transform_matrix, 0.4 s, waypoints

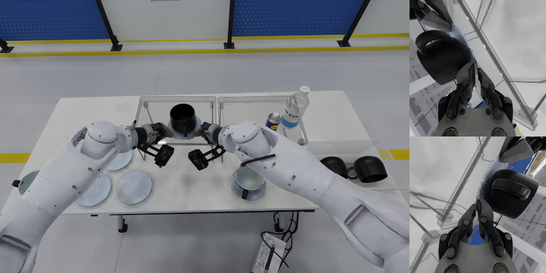R 601 55 173, 57 57 -59, 33 50 80, 5. L 600 168 173, 53 -61 -59, -29 52 -80, 6. Camera 157 31 780, 57 1 -82, -1 -100 -2
right matrix: -0.751 0.326 0.574 0.601 0.653 0.497 0.572 0.055 -0.099 0.804 -0.586 0.173; gripper: 0.005
left matrix: -0.796 -0.293 0.530 0.600 -0.598 0.517 -0.613 0.168 -0.094 -0.804 -0.587 0.173; gripper: 0.006

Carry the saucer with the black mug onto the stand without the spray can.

right matrix: -0.752 0.318 0.578 0.612 0.652 0.493 0.577 0.059 -0.101 0.810 -0.578 0.164; gripper: 0.000
left matrix: -0.796 -0.283 0.535 0.614 -0.597 0.511 -0.618 0.166 -0.098 -0.811 -0.576 0.166; gripper: 0.000
